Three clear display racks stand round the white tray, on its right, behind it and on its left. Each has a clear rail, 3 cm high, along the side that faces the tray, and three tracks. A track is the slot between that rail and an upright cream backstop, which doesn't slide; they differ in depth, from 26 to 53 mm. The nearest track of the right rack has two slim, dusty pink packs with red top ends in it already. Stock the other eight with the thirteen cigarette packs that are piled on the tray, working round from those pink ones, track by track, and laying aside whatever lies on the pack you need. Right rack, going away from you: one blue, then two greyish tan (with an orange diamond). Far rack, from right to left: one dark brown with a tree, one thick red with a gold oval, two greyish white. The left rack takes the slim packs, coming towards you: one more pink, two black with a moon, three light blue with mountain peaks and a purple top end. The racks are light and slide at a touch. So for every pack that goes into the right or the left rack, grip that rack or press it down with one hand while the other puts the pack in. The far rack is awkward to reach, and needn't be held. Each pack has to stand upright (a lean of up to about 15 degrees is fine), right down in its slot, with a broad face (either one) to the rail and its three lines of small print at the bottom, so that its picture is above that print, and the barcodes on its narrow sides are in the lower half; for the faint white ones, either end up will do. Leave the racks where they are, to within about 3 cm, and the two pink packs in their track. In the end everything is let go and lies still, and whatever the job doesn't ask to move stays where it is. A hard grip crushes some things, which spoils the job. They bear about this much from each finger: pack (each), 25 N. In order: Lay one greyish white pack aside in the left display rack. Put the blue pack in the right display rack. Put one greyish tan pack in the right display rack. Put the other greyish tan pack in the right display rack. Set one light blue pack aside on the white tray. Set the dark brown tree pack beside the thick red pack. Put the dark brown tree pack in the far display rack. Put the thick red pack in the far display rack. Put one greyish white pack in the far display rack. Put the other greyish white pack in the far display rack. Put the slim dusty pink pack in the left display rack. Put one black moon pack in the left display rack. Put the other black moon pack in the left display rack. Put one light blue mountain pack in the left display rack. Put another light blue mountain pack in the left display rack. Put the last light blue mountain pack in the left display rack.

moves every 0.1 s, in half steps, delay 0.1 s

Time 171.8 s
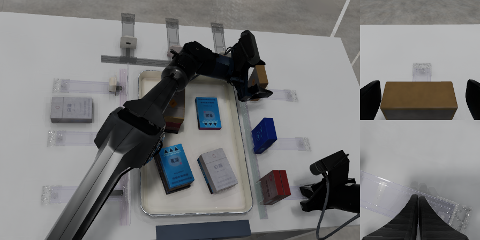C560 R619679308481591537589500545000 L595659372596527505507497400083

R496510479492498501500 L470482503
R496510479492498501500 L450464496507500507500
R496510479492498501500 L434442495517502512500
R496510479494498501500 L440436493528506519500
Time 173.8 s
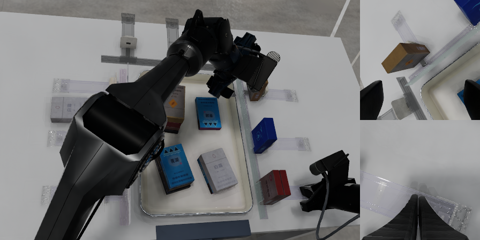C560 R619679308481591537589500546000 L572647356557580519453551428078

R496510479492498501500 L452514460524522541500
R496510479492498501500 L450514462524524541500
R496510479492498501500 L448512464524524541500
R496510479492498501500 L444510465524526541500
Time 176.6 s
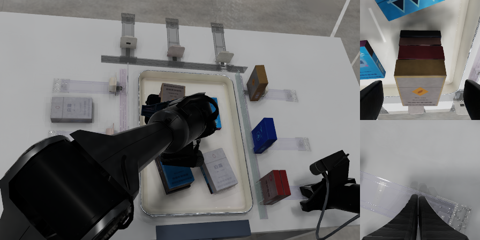C560 R619679308481591537589500545000 L532660336498587548400498499078

R496510479494498501500
R496510479492498501500
R496510479492498501500
R496510479492498501500
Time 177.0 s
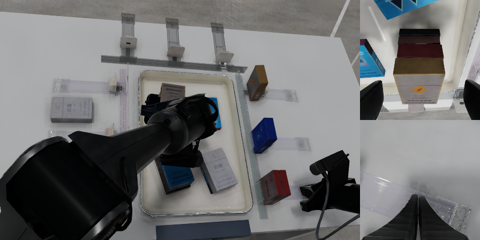C560 R619679308481591538589500545000 L531659336498587549400498499078

R496510479492498501500
R496510479492498501500
R496510479492498501500
R496510479492498501500
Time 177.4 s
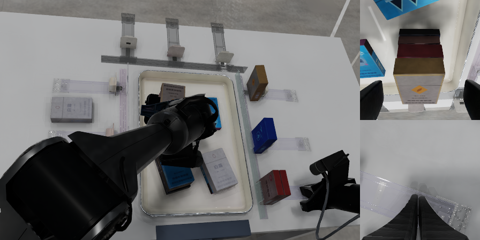C560 R619679308481591537589500545000 L531659336498587550400498499078

R496510479492498501500 L503512506
R496510479494498501500 L505524513
R496510479494498501500 L506532515
R496510479492498503500 L504540515
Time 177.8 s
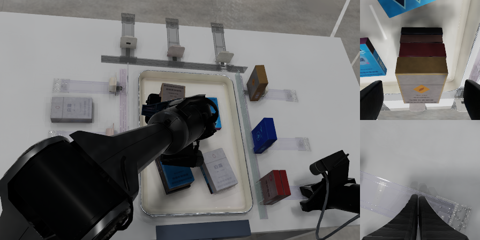C560 R619679308482591537589499545000 L532660337499586550400499500078

R496510479492498501500 L500536514
R496510479492498501500 L498532514
R496510479492498501500 L497524510
R496510479492498501500 L495518508
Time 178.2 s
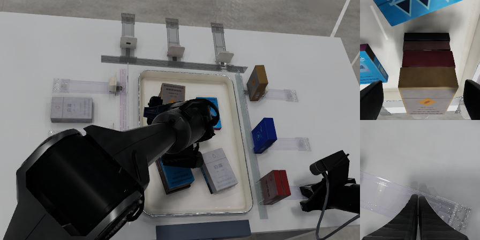C560 R619679308481591538589500545000 L534664338499586550400499501078

R496510479492498501500 L493512505498498502495
R496510479492498501500 L493512505496498504495
R496510479494498501500 L493512505496498504493
R496510479492498501500 L493512505498498502493
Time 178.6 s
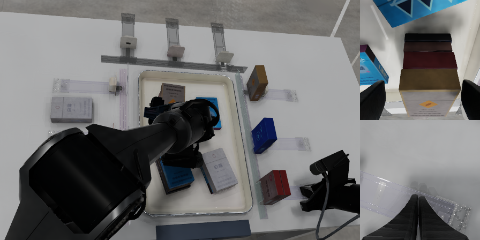C560 R619679308481591537589500545000 L534665338499586550400499501072

R496510479492498501500 L496508504498498502493
R496510479492498501500 L498502502498498500493
R496510479494498501500 L498502502498500500493
R496510479494498501500 L500500502500500500493
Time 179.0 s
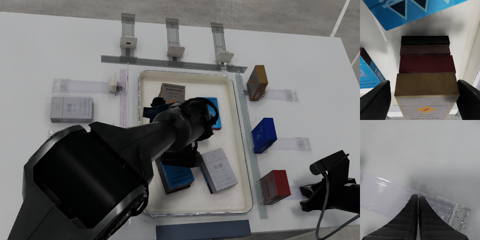C560 R620679308482591537589500545000 L533666339499587549400498501062

R496510479492498501500 L500500500500500500493
R496510479492496501500 L500498500500500500493
R496510479492498503500 L502498500500500500493
R496510479492496501500 L502498500500500500493
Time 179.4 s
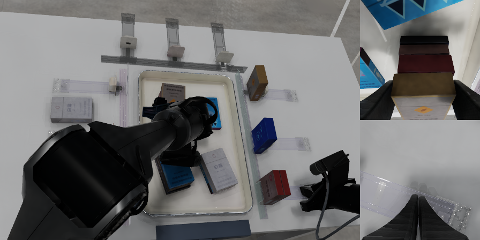C560 R620679308482591538589499545000 L533666339498587549400498500053

R496510479492498501500 L502500500500500500495
R496510479492498501500
R496510479492498501500
R496510479492498501500
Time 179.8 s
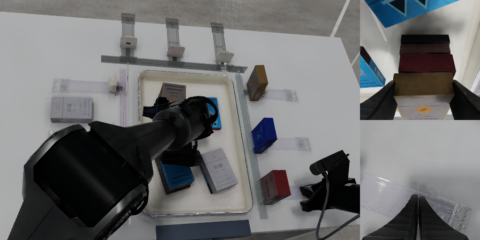C560 R620679308481591537589500545000 L533666339499587549400498500049

R496510479492498501500 L500478500500498498495
R496510479492498501500 L500456502500496496506
R496510479494498501500 L504444504495486489500
R496510479494498501500 L509438509494476481500
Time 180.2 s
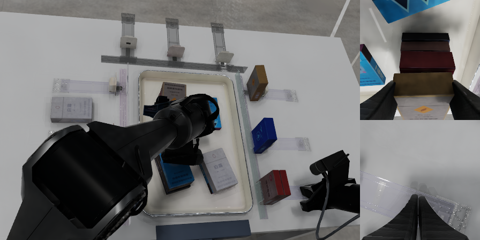C560 R620679308481591537589500545000 L533664339498588548400499499049

R496510481492498501500 L515448512491468475500
R496510479492496501500 L517458512487466470500
R496510479492498501500 L521466512485466468500
R496510479492498501500 L523476513484464466500
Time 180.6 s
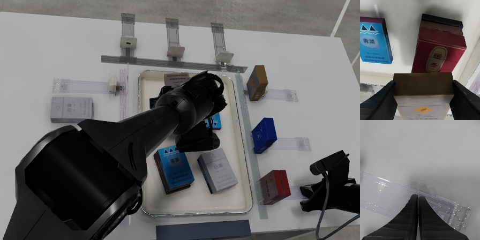C560 R620679308481591538589500545000 L537656341502590544402511482049

R496510481492498501500 L527484513481466468500
R496510479492498501500 L529488513480466468500
R496510479492498501500 L533490514478466467500
R496510481494498501500 L535490514478466465500
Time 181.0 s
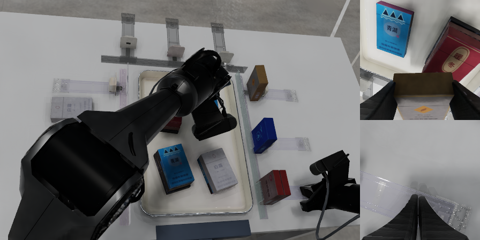C560 R620679308482591537589500545000 L542653344511593536410524463049

R496510479492498501500 L536490516478466465500
R496510479492498501500 L538488518478468465500
R496510479492498501500 L540488519476470465500
R496510481492498503500 L542486519476470465500
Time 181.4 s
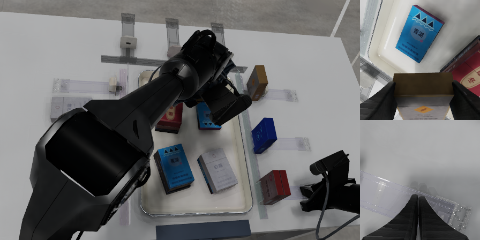C560 R620679308482591537589499545000 L549651347522594527424534445049

R496510479492498503500 L544486521474472463500
R496510479492496501500 L544486521474472463500
R496510479492498501500 L544486521474474463500
R496510479492498501500 L544486521474474463500
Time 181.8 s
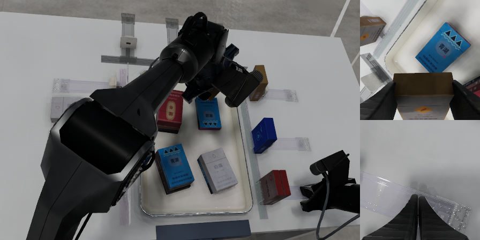C560 R620679308481591537589500545000 L556649351536591519440538430049

R496510479492498501500 L544486521472476463500
R496510481494498501500 L544486523470476462500
R496510481494498501500 L542486523470478462500
R496510481494498501500 L540486523470478462500
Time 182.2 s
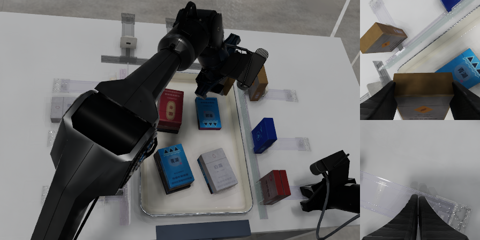C560 R620679308481591537589500545000 L564647355551585512457537418049

R496510479492498501500 L538486522470478462500
R496510479492498501500 L536486524470480462500
R496510479492498501500 L534488524468480462500
R496510479492498501500 L531488526468480462500
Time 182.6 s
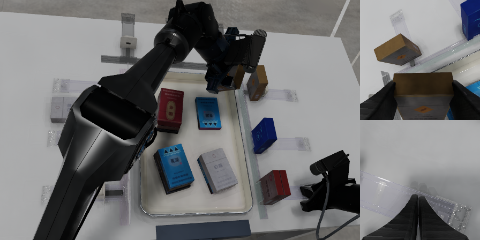C560 R620679308481591538589500545000 L570646360566575506474531408049

R496510481492498501500 L527490525466480462500
R496510479492498501500 L525490525468482462500
R496510479492498501500 L516490516477486473500
R496510479492498501500 L512490515479488475500
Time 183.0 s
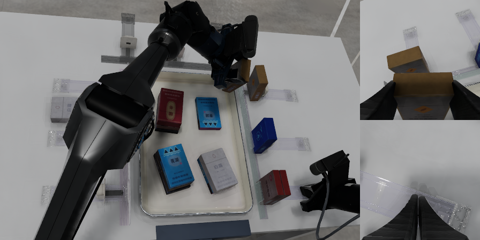C560 R620679308481591537589500545000 L574646364579562503489518402049

R496510479492498501500 L510490517478488477500
R496510479492498501500 L510492519479488475500
R496510479492498501500 L505492513484492484500
R496510479494498501500 L505492511486492484500
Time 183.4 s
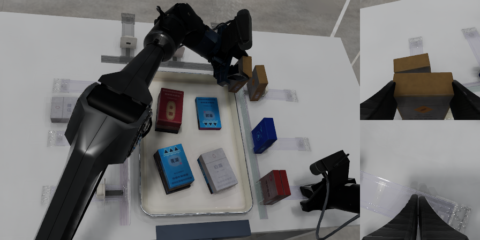C560 R620679308481591537589500545000 L576646367585553502496509400049

R496510479494498501500 L505492511486492484500
R496510479492498501500 L504492515482490480500
R496510479492498501500 L504494517482490480500
R496510481492498503500 L503492510487492487500
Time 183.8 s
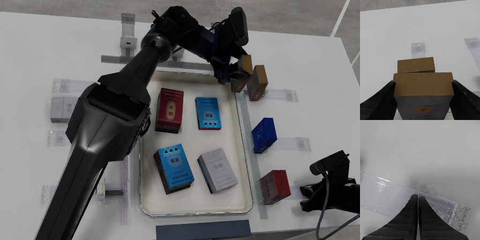C560 R620679308482591538589500545000 L576647369589546502501502400049

R496510479492498501500 L501490506493496493500
R496510479492496501500 L502488500
R496510481492498501500 L502488500
R496510481494498501500 L500490500
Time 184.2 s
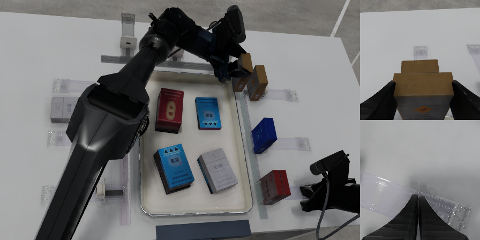C560 R620679308481591537589500545000 L577647371590544502503498400049

R496510479492498501500 L500490500
R496510479492498501500 L500492500
R496510479492498501500 L500494500
R496510479492498501500 L500494500
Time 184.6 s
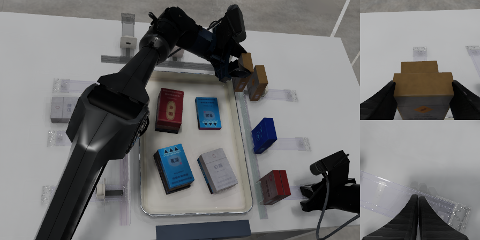C560 R620679308481591537589500545000 L577646370590543502503497400049

R496510479492498501500 L500496500
R496510479492498501500 L500496500
R496510481494498501500
R496510479494498501500
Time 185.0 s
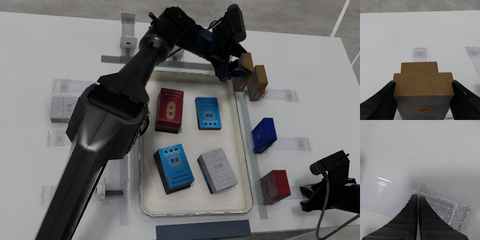C560 R620679308482591537589500545000 L577646371590543502504497400049

R496510479494498501500 L514500504500500496500
R496510479492498501500 L530504505503498494500
R496510479492498501500 L542508507503498492500
R496510479492498503500 L545514507501498494500
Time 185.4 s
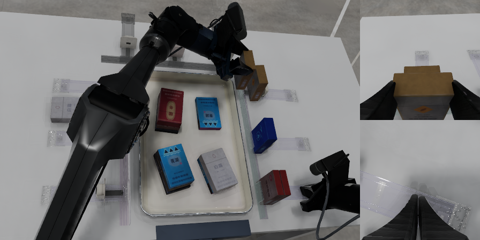C560 R620679308482591538589499545000 L578645372591541503504498400049

R496510481492498503500 L548520503
R496510479492498501500 L544522501
R496510479492498501500 L536522500
R496510481492498501500 L530522499
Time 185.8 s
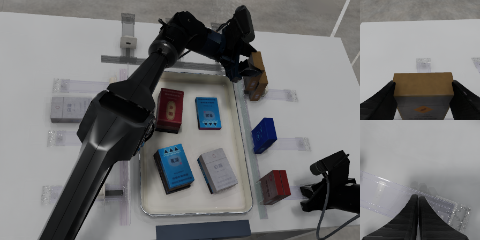C560 R620679308481591537589500545000 L584647373593538503504497400049

R496510481492498501500 L520522500
R496510479492498501500 L514524500
R496510481494498501500 L510528499
R496510479492498501500 L510532499501498506500
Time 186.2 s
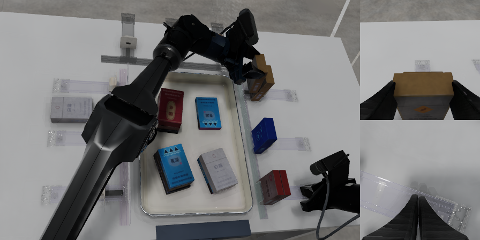C560 R620679308481591537589500545000 L586648373593537503504496400049

R496510479492498501500 L510536499503500512500
R496510479492498501500 L510540499500500516500
R496510479492498501500 L508536497500500514500
R496510481494498501500 L506532497501500512500
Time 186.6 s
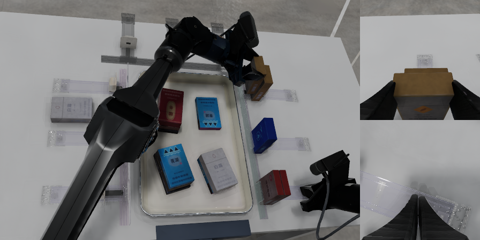C560 R620679308481591537589500545000 L587652373591541504505497400049

R496510481494498501500 L504528496501500510500
R496510479492498501500 L502528496501500510500
R496510479492498501500 L504530496501500510500
R496510479492498501500 L507532495501500510500
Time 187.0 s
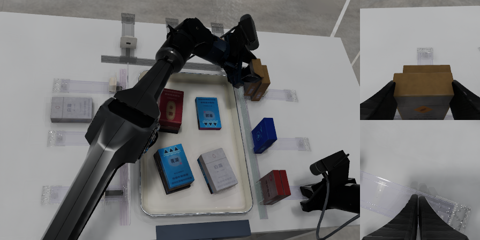C560 R620679308481591537589500545000 L586654373589545504505497400049

R496510479492498501500 L507528495499500508500
R496510479492498501500 L506522497
R496510479492498501500 L504518496
R496510479492498501500 L504516496
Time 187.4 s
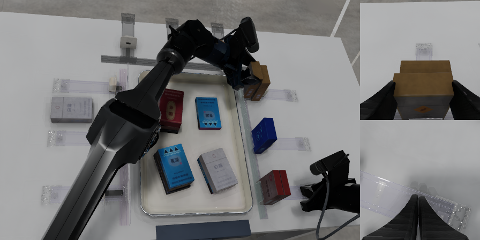C560 R620679308482591537589500545000 L587656373588546503506497400049

R496510481494498501500 L504514496
R496510479494498503500 L504514496
R496510479492498501500 L504514496
R496510479492498501500 L504510498
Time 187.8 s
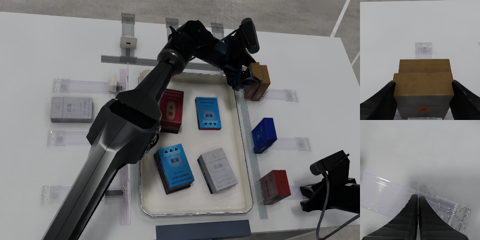C560 R620679308481591538589500545000 L587657373588547503505497400049

R496510479492498501500 L502508500
R496510479492498501500 L500506500
R496510479492498501500
R496510479492498501500
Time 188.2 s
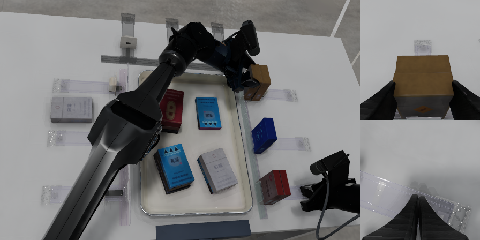C560 R620679308481591537589500545000 L587658372588548503505497400049

R496510479492498501500
R496510479494496501500
R496510479494496501500 L500502502
R496512479492496501500 L500508502
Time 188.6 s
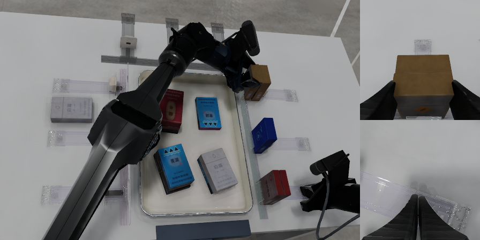C560 R620679308481591537589500545000 L587658372588548503505497400049

R496510479492498501500 L500508502500500500534
R496510479492498501500 L500506500500500500534
R496510479492498501500 L500506500500500500521
R496510479492498501500
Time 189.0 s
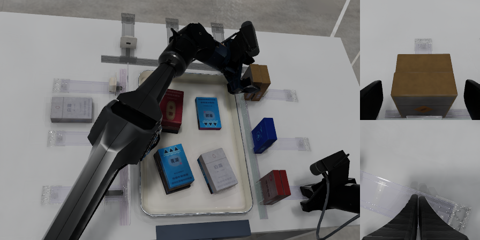C560 R620679308481591538589500545000 L587659372587549503505497400081

R496510479492498501500
R496510479492498501500
R496510479492498501500
R490498483494496503500 L484484498
